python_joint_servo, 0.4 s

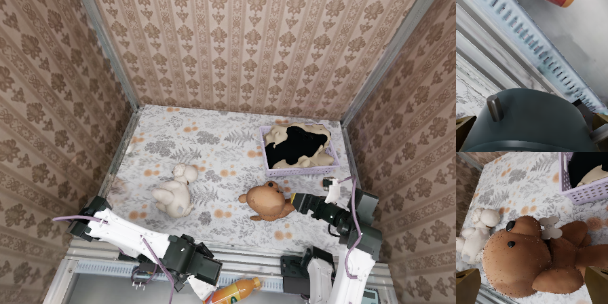R joints -20 37 53 -68 -48 -2, 178 -236 258, 62 56 -55, 21 -79 -57, 79. L joints -104 75 59 -73 -1 27, -45 107 132, -1 -1 -100, -75 66 0, 86. Camera -115 -4 962, 54 3 -84, 9 -100 1
right.servo_j([-0.341, 0.652, 0.923, -1.194, -0.839, -0.033])
right.gripper.move(0.079)
left.servo_j([-1.807, 1.301, 1.026, -1.282, -0.016, 0.469])
left.gripper.move(0.086)

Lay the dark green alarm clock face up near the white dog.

right.servo_j([-0.137, 0.552, 0.921, -1.088, -0.729, -0.023])
right.gripper.move(0.081)
left.servo_j([-1.494, 1.279, 1.040, -1.329, -0.011, 0.880])
left.gripper.move(0.046)
